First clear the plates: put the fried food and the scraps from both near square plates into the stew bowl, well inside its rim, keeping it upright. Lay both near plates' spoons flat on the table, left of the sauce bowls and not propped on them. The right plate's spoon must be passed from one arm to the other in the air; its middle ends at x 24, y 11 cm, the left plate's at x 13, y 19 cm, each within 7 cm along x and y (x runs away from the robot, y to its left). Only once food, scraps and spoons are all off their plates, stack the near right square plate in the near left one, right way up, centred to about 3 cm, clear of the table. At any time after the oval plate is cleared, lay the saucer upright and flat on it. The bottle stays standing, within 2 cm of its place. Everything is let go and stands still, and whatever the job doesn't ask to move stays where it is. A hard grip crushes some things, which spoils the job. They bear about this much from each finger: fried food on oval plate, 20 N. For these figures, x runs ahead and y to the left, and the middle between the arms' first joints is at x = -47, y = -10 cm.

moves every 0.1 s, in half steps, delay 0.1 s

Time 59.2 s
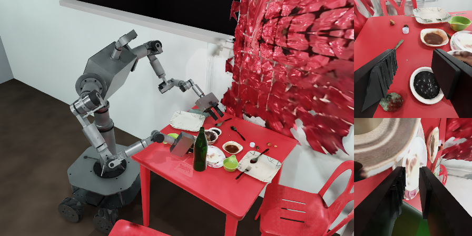C534 R531801606585551512550414506018e410777556 L568786671559553440428501430047e489776773

R474452495e485506506
R462422491e484504504
R467430493
R476444498
R489472500
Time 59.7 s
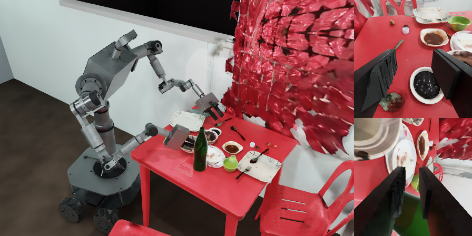C534 R524788604585551512551414506018e408777555 L568786671559553440428501430047e489776773

R498494501e497504508
Re497504508
hold
hold
hold
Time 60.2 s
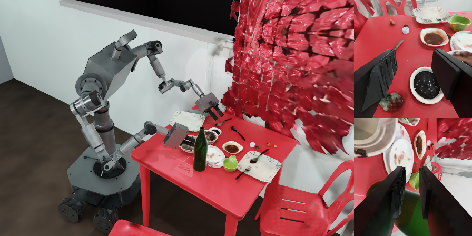C534 R523785604585550512550414505018e407778555 L568786671559553440428501430047e489776773

hold
hold
hold
hold
hold
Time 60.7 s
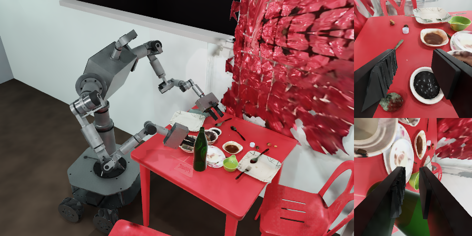C534 R523785604585551512550414505018e407778555 L568786671559553440428501430047e489776773

hold
hold
hold
hold
hold
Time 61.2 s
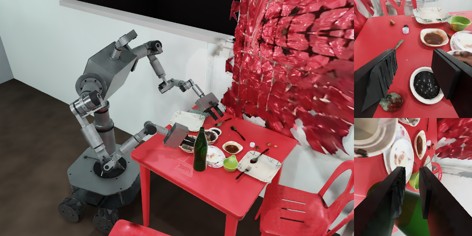C534 R523785604585551512550414505018e407778555 L568786671559553440428501430047e489776773

done
